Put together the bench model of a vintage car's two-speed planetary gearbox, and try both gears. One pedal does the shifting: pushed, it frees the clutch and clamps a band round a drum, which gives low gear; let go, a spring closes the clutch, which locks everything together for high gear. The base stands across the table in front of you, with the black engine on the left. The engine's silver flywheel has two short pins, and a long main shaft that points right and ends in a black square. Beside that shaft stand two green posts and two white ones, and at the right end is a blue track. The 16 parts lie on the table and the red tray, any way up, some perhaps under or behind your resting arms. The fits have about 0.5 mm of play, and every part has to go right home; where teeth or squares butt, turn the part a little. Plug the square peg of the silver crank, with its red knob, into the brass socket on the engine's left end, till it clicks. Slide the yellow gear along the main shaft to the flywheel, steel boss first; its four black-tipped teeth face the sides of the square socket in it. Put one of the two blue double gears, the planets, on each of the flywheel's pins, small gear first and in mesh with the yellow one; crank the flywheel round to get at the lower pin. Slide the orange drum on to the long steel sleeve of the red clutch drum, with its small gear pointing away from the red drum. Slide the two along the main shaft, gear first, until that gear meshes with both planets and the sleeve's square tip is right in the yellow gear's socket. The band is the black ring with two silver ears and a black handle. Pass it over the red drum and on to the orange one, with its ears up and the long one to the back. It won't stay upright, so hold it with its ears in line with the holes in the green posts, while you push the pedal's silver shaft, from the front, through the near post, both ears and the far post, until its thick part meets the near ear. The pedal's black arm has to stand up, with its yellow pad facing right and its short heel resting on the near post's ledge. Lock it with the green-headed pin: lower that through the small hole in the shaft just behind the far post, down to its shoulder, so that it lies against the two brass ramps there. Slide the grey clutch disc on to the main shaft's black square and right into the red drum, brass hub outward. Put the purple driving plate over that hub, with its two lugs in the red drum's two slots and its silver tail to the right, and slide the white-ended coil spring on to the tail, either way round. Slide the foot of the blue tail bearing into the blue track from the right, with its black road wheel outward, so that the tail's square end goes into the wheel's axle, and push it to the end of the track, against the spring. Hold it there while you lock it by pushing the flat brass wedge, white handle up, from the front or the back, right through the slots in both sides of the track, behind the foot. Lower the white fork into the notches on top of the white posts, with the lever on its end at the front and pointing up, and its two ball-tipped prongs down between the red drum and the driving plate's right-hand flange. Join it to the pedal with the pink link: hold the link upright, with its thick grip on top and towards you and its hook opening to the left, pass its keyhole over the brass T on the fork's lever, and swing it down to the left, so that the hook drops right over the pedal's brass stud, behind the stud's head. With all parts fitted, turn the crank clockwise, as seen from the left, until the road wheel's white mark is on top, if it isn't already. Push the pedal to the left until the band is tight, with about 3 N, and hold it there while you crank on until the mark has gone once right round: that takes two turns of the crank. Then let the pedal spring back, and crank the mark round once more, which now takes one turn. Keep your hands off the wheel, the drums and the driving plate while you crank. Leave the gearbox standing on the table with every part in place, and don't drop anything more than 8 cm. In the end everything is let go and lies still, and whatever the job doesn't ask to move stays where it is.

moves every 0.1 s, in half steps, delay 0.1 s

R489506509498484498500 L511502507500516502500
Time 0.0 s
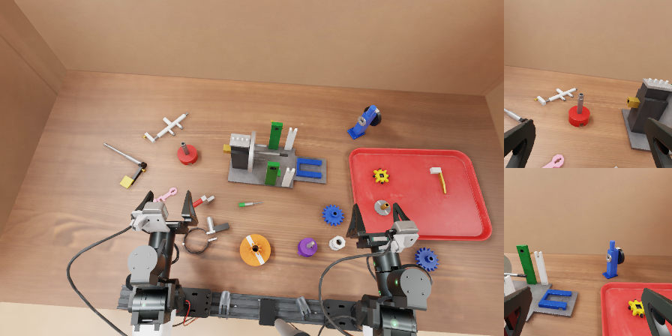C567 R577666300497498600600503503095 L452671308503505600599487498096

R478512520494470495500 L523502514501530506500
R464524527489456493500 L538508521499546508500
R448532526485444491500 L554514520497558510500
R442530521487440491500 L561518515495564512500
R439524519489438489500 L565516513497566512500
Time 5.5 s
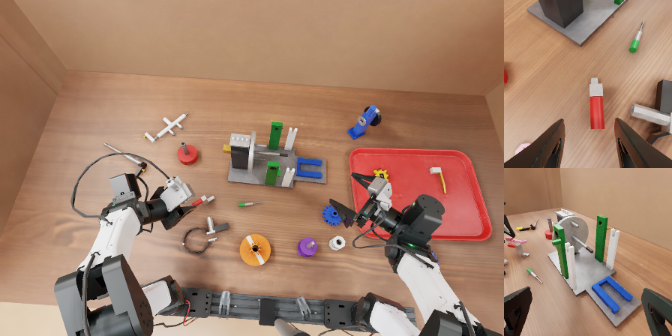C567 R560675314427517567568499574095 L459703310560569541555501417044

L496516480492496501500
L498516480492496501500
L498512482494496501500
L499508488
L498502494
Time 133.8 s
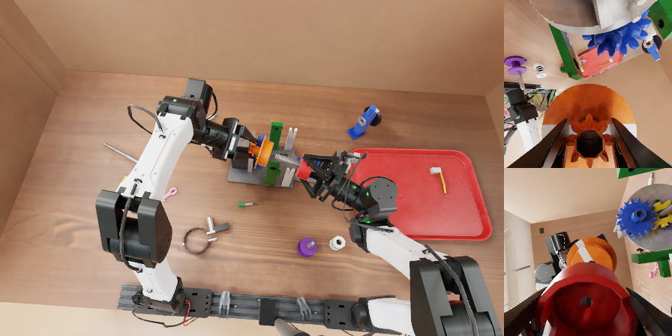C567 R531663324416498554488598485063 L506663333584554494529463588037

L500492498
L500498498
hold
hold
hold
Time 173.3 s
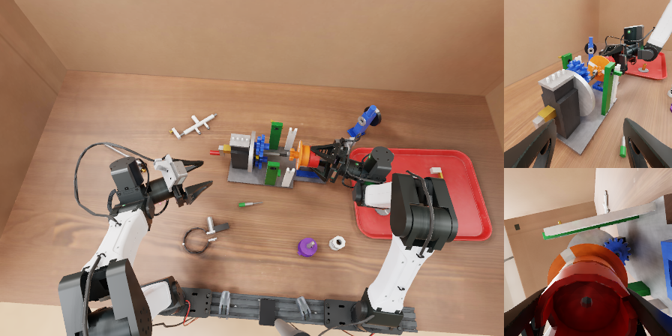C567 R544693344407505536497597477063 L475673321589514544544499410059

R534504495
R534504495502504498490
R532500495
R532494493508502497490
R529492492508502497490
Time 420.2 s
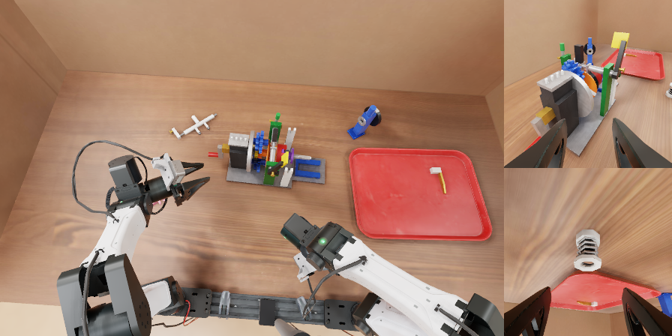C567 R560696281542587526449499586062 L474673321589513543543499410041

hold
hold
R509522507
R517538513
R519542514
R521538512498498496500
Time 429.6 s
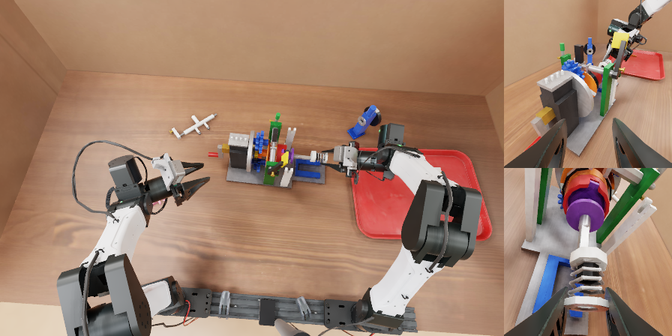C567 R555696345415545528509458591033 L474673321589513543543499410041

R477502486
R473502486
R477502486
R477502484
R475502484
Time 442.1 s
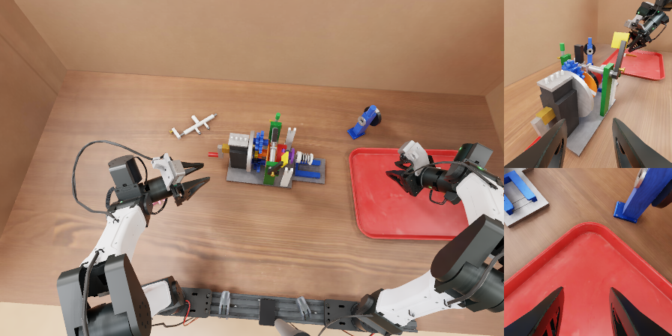C567 R607694335459574554574491567040 L474673321589513543543499410041

R582532501475534494500
R588532501471538494500
R578532501475532494500
R586532499475536494500
R590532496471538494500
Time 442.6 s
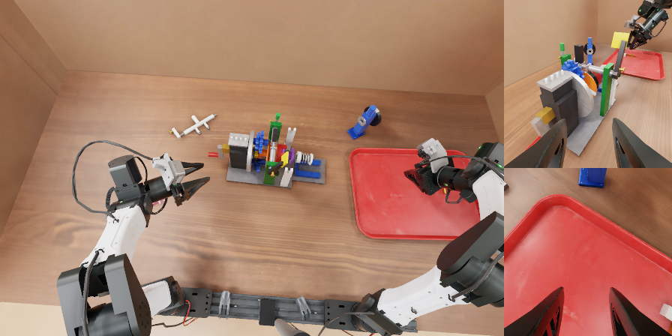C567 R621695334472581552585496552040 L474673321589513543543499410041

R578532499475534494500
R584532499475536492500
R590532496473538494500
R582532497475534494500
R584534495475534494500
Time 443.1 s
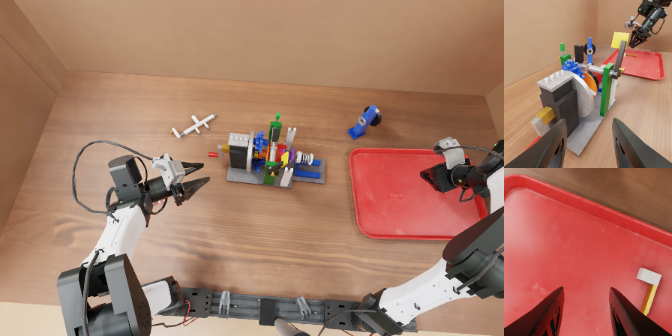C567 R635696333484587546594499535040 L474673321589513543543499410041

R578532493475534494500
R580532495477534494500
R560530495481526494500
R552530496484522495500
R548530496484520495500
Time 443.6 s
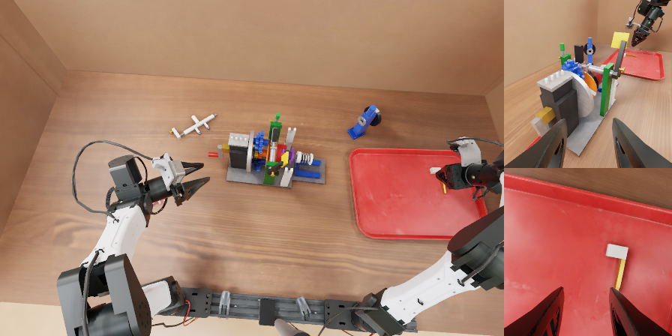C567 R646697332493592539598499520040 L474673321589513543543499410041

R550530498484520495500
R546530496484518495500
R542530496486516495500
R540530497488516497500
R538530497488516497500
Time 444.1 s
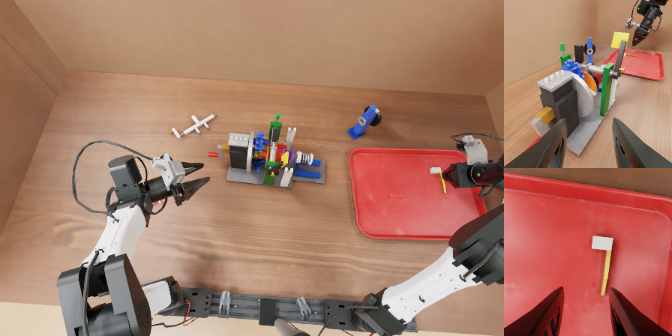C567 R651698332497594535599499512040 L474673321589513543543499410041

R538530497488516497500
R534530497488514497500
R528528498490510497500
R522528498490508497500
R520528498492506499500
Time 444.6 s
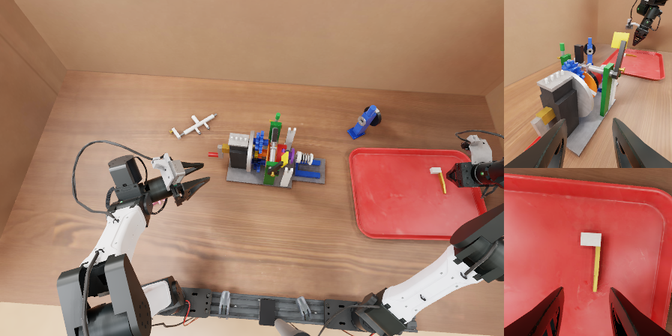C567 R654698331499594533600499507040 L474673321589513543543499410041

R518528500492506499500
R518530500492506499500
R512526497492506499500
R508514497496504498500
R506500501
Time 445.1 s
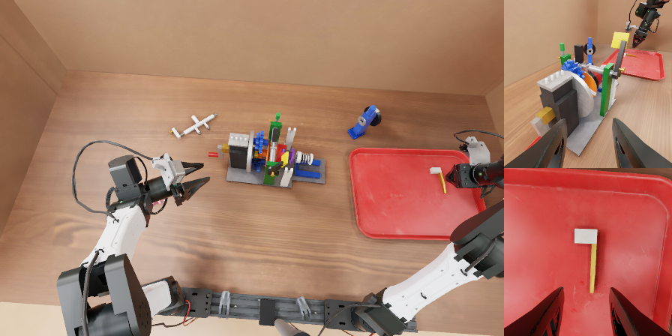C567 R656701331499596529600499505040 L474673321589513543543499410041

R504498504
R502498504
hold
hold
R502526504500500500500
R505544508498502502500
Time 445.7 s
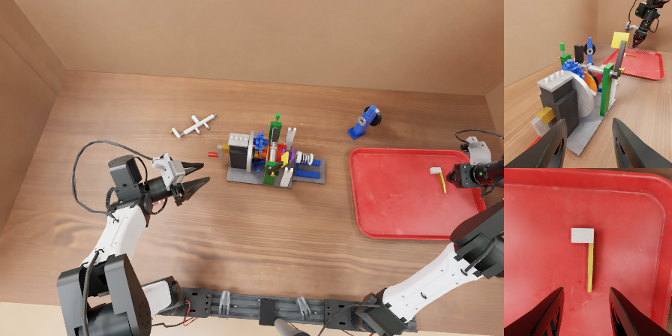C567 R657701331501596529600498504040 L474673321589513543543499410041

R500556502496504504500
R492558501495502506500
R488548501494502504500
R484544499494500504500
R484542495495500506500
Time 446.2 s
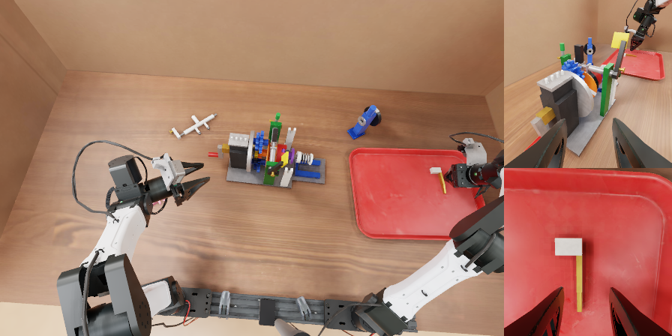C567 R660708334503595531600496502040 L474673321589513543543499410041

R482540496495498506500
R480534496495498506500
R480534496495498506500
R478534496495498506500
R478538498494498504500
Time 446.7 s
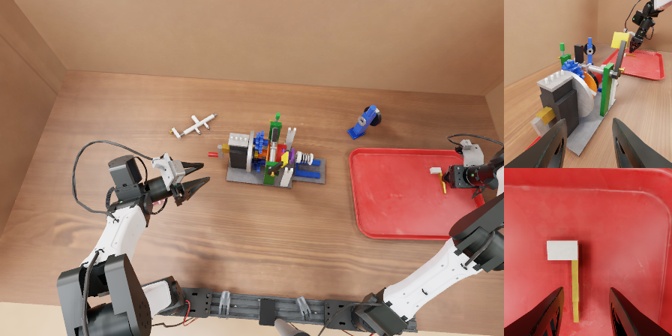C567 R660711334503595530600497502040 L474673321589513543543499410041

R478534498494498504500
R476528496495498506500
R475524494495498506500
R477522494496498504500
R477522494496496504500
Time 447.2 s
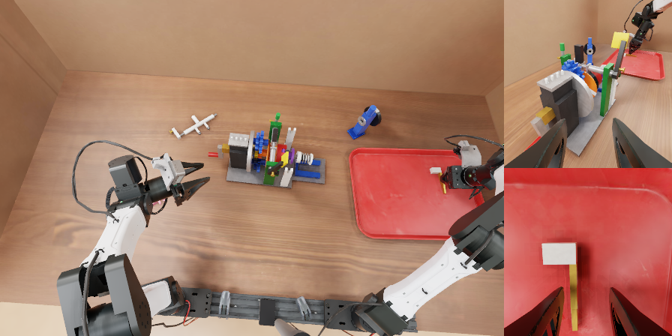C567 R660714335503595530600497501040 L474673321589513543543499410041

R475518494495496506500
R482508498496496504500
R488506499
R492504499
R494504497
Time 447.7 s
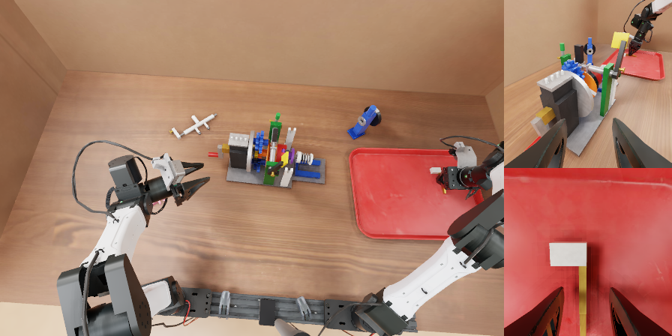C567 R658715334501596529600498502040 L474673321589513543543499410041

R496504496
R498502498
hold
hold
R500500502502500500460
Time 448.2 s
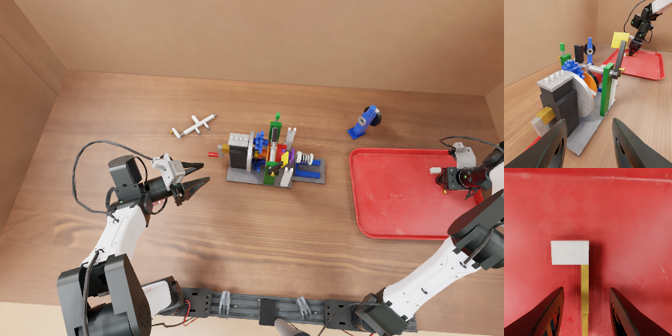C567 R658716334501596528600499502040 L474673321589513543543499410041

R500500502502500500460
R498500500500500500485
R500500500500500500495
R500500500500500500495
R500500500500500500495
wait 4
R498474502 L512494495515500509500
R498446502 L525490490529502516500
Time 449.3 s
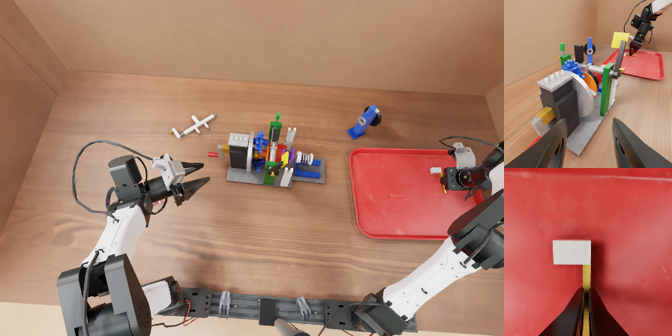C567 R657716334500596528600499502006 L474673321589513543543499410041

R488420503504494498495 L533490483536502517500
R487396513511490491495 L533494483531500515500
R483376517515486489495 L527500486523498514500
R465370517521478486495 L525502488521496514500
R453380516525472484495 L523498490525496516500
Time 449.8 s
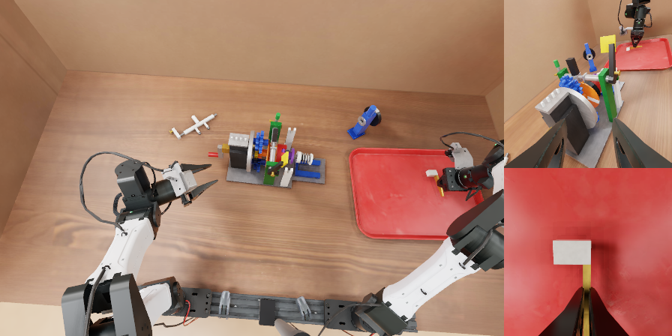C567 R651710330494597522600505507006 L480670319589511543539526412041

R434400508523468486495 L523498490529496516500
R453428508519476490495 L516502495521496512500
R450438504517476493495 L515504493521496512500
R444438501517474491495 L519502492525496514500
R428428498519468490495 L523498490532496517500
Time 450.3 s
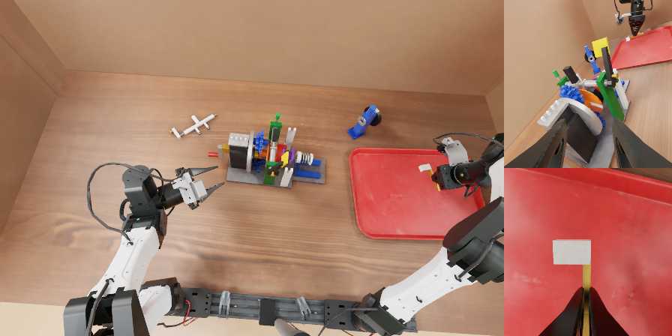C567 R640701330492596527598502521006 L483668318589511545537540416041

R451428508519474490495 L516500495521496512500
R451430508521474490495 L514500497523494514500
R442436501519474492495 L516500495527494514500
R425434496517468493495 L521496492534496517500
R448436504517476493495 L514502497523496512500
